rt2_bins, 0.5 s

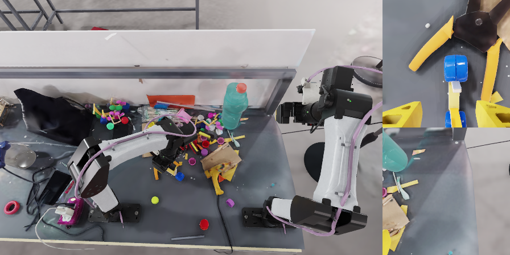R 275 -344 301, 46 1 -89, -1 -100 -2, 94. L 183 109 90, 0 22 -98, 85 -51 -12, 42. Camera -114 -22 892, 50 3 -87, 4 -100 -2

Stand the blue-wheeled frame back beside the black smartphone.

0 128 128 128 128 128 128 0 130 134 104 127 128 127 139
